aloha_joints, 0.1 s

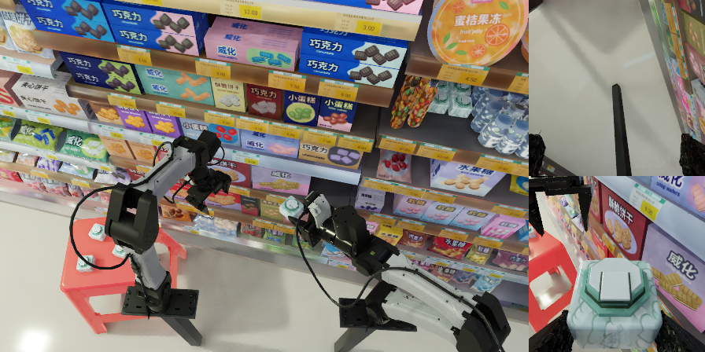R joints 49 46 28 -3 -1 0, 207 -71 402, 61 71 -37, 76 -65 0, 52. L joints -19 99 78 -69 13 -74, 280 174 312, -8 -21 -97, 81 -58 6, 86. Camera -262 -10 1315, 54 3 -84, 6 -100 0
[-0.330, 1.723, 1.363, -1.212, 0.229, -1.286, 0.91, 0.850, 0.811, 0.489, -0.051, -0.019, -0.007, 0.55]

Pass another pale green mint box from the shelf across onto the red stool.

[-0.445, 1.815, 1.503, -1.296, 0.237, -1.402, 0.92, 0.944, 0.928, 0.426, 0.177, 0.069, 0.025, 0.11]
